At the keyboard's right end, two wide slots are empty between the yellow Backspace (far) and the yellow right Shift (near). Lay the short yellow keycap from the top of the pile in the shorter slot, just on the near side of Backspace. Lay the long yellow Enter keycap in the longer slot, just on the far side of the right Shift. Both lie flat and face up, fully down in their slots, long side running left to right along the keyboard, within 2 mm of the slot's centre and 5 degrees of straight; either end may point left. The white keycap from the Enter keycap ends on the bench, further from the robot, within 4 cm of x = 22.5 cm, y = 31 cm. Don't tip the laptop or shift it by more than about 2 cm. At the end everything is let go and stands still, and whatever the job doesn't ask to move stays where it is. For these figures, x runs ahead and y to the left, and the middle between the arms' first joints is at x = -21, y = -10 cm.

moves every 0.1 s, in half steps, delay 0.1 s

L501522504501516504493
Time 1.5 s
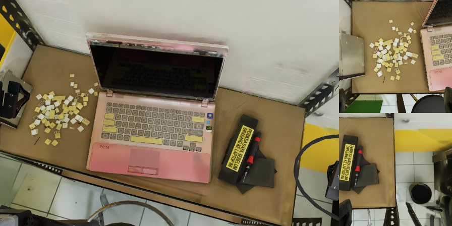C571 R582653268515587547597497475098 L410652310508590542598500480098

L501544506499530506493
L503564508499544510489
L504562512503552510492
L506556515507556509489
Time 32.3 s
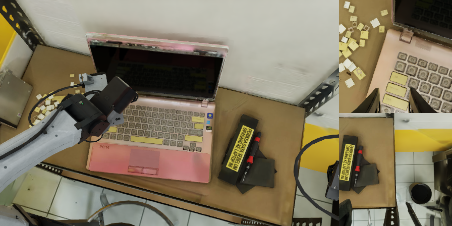C571 R582653268515587547597497475098 L447703319482590540595507529030

L447498523502494498500
L445500525500494498500
L429502527498492498500
L443498528502494498500
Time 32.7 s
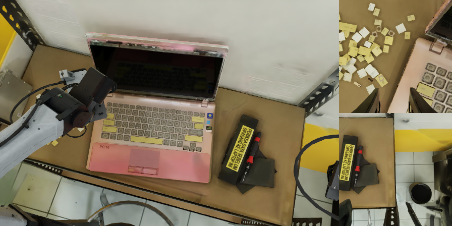C571 R582653268515587547597497475098 L437704321480591536594507533030

L447498527502496498495
L444498532500496498495
L430500539500492498500
L444498535500494500500
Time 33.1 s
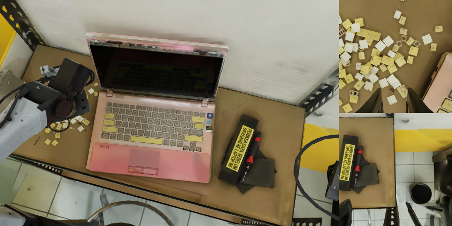C571 R582653268515587547597497475098 L424705323479593531591508540026

L448502537500496500500
L445506541500496500500
L433510547498494500500
L449508545
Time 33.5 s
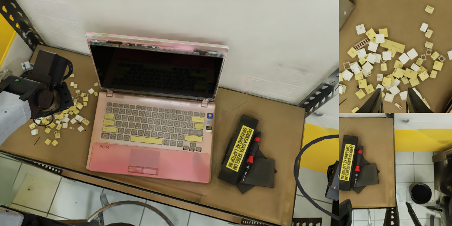C571 R582653268515587547597497475098 L413706326478594526589508544025

L468516547502498502500
L478522545
L478526547504500501500
L474526548
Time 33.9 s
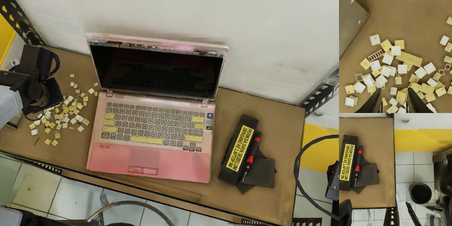C571 R582653268515587547597497475098 L408709328478595523589509545025

L483518542
L491516539506500503500
L497516537506500503500
L494518535506500503500
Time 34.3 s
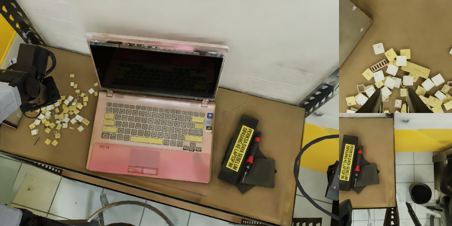C571 R582653268515587547597497475098 L406712330478595523589510546025

L494520535506500501500
L492520533506498501500
L494524531506498501500
L495520527
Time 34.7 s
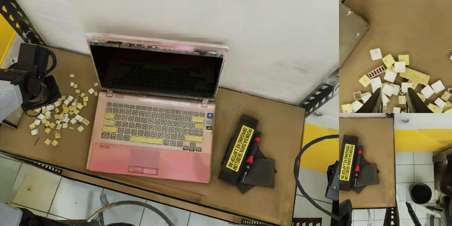C571 R582653268515587547597497475098 L406714332478595524589509546025

L497516523
L494514519
L494514517
L496514515
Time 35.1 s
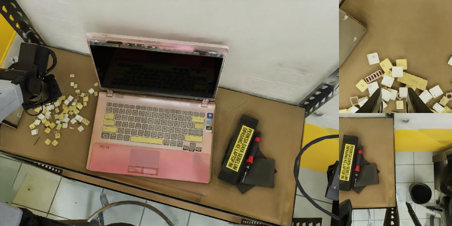C571 R582653268515587547597497475098 L406714333479594525589508546025

L496514515
L496514515
L496516515
L496516515
L496516515
L496514515
L496516513
L495512511
L495506511
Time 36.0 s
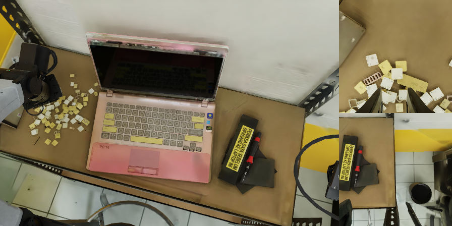C571 R582653268515587547597497475098 L406715334479594525589508546025

L495506511
L495506511
L495506511
L495506511
L495506511
L495506511
L495506509
L495502509
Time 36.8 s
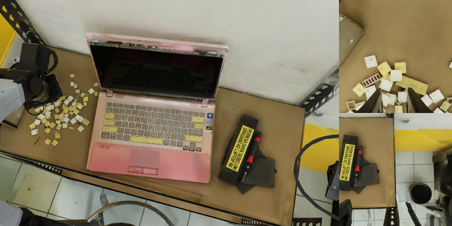C571 R582653268515587547597497475098 L406716334479595525589508546025

L495498507
L495496505
L497496504
L496498502
L495510507
L493518509501498504500
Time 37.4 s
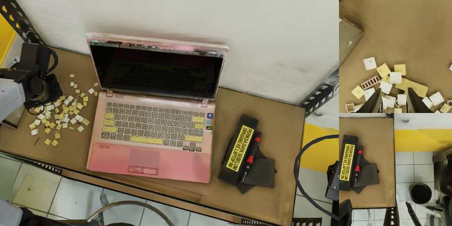C571 R582653268515587547597497475098 L406717335479594525588508546025

L491526511
L491524507
L493516507
L495514505
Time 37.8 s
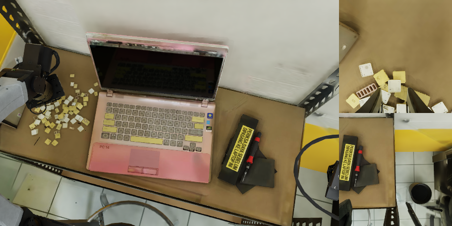C571 R582653268515587547597497475098 L405720336478594525588508546025

L495516505501500506500
L494520503
L494520503
L496514501
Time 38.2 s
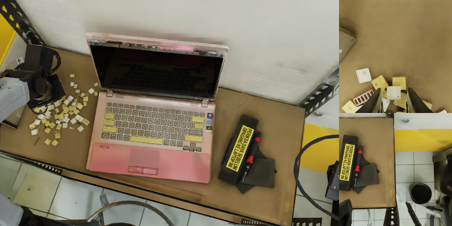C571 R582653268515587547597497475098 L405723337477594525588509547025

L496508501
L498504500
L498502498
L498504498
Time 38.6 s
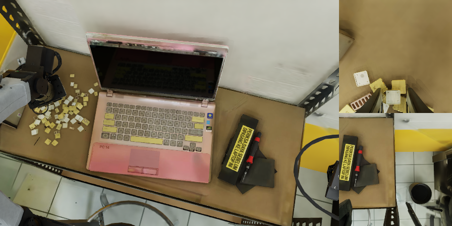C571 R582653268515587547597497475098 L405723337477594525588509547025

L498504498
L498504498
L498504496
L498502496
L498502496
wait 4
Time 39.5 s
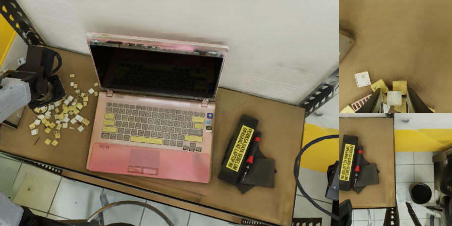C571 R582653268515587547597497475098 L404723337476594525588510547025

hold
hold
hold
L502500500500500500495
L502500500500500500495
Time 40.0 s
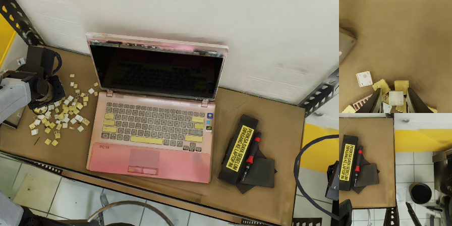C571 R582653268515587547597497475098 L404724337476594525588510547023

L502500500500500500492
L500500500500500498492
L500500500500500498492
L500500500500500498494
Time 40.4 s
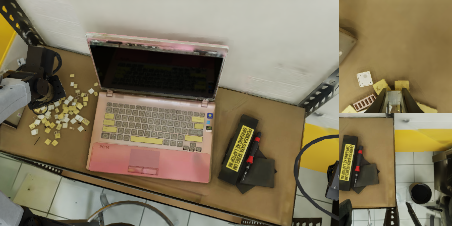C571 R582653268515587547597497475098 L404724337475594525588510547013

L502500500500500498495
hold
hold
L502500500500500498506
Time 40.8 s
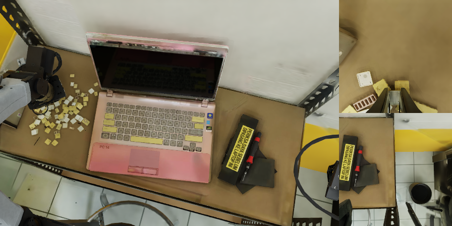C571 R582653268515587547597497475098 L404724337475594525588510547013

L502500500
hold
hold
L503472506
L503442510
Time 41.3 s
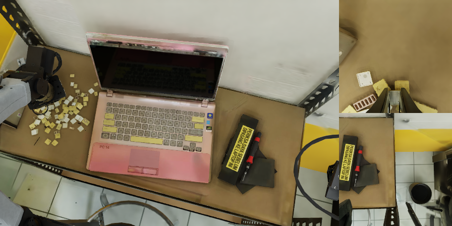C571 R582653268515587547597497475098 L404724337476594525588511547013

L513436539497512492500
L520438564496522486500
L517458554496520488500
L513500539491520489500
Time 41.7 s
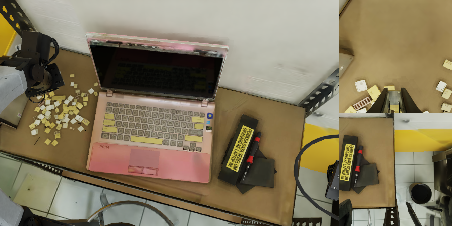C571 R582653268515587547597497475098 L406714346481594528591506541013

L513524523487520490500
L514524530489520489500
L510520531495514491500
L507512525499510494500
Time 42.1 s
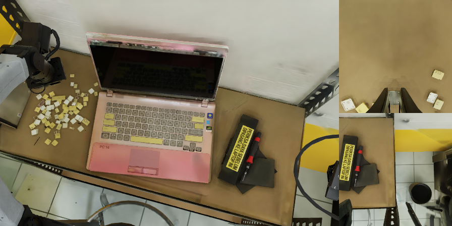C571 R582653268515587547597497475098 L408719349488597522594505533013

L507512519501506496500
L505508520
L503506522506502497500
L501506522506502497500
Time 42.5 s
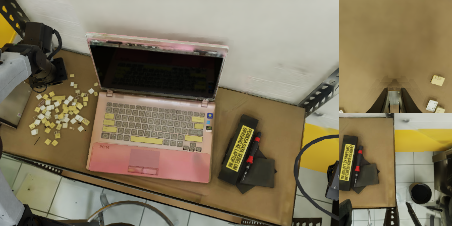C571 R582653268515587547597497475098 L408722349489597520595504531013

L501508522
L500512518
L498508516
L498502514
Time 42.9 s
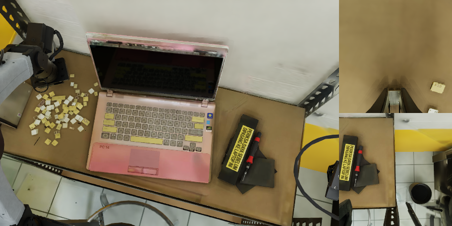C571 R582653268515587547597497475098 L409724350490597521595503530013

L498500512
L499500510
L499500508
L499498508
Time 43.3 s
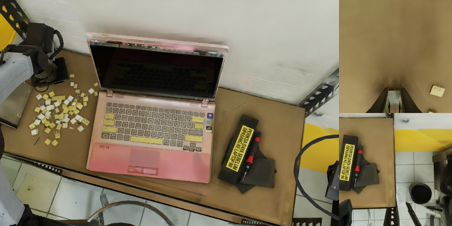C571 R582653268515587547597497475098 L409724351490597522595503530013

L499498508
L499498508
L499498508
L499498508
L499500508
L499498508
L499498506
L499498506
L499498506
L499498506
L499498506
L499498506
L499498506
L501498504
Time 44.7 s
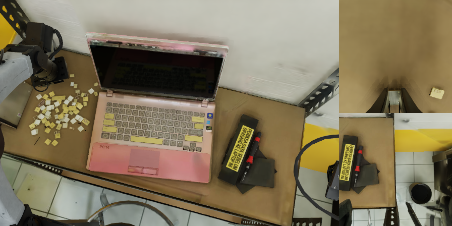C571 R582653268515587547597497475098 L408724352490597523595503530013

hold
hold
hold
L500498500500500500514
L500498500500500500513
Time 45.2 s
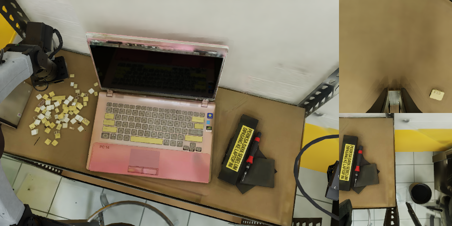C571 R582653268515587547597497475098 L408724352490597523595502530017

L502498500500500500508
L500498500
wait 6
L500464500
L502428500
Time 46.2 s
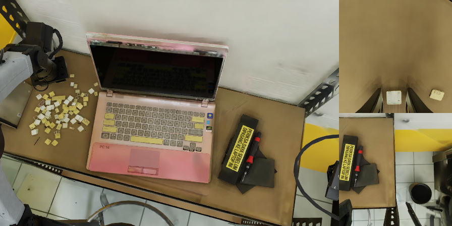C571 R582653268515587547597497475098 L408724352490597523595503530025

L500418472494508501512
L500420439490516499512
L499430417486518500506
L501458413486520500512
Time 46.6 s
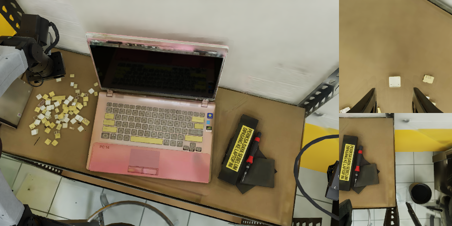C571 R582653268515587547597497475098 L408714349491597521597504525036

L501486417484520500512
L502508423482520498507
L502508435486518498500
L502498449492514499500
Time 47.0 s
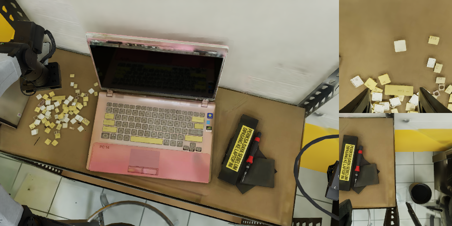C571 R582653268515587547597497475098 L408714340493599514598505517048

L504494467498510498500
L506494481502506500500
L506500487
L507502491
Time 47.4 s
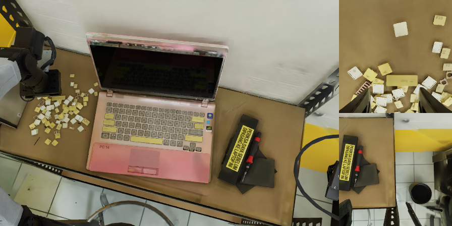C571 R582653268515587547597497475098 L408716336493599510599505512048

L507504495
L510504497
L507504493
L507504491
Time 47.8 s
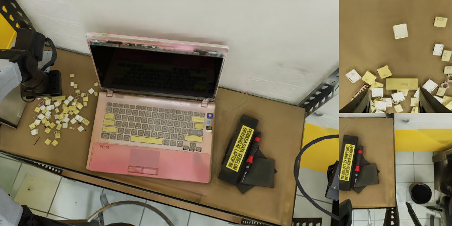C571 R582653268515587547597497475098 L408717336493599512599505512048

L504502487
L506502487
L506502485
L506502487
L504502487
L504502487
L504502487
L506502487
L506502485
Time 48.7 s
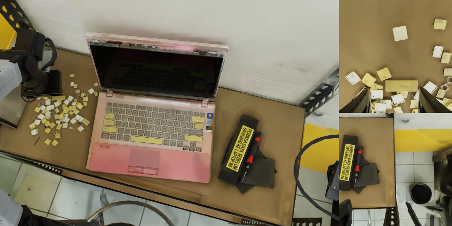C571 R582653268515587547597497475098 L408717337493599513599505512048

L504500487
L505496491
L505496493
L505496493
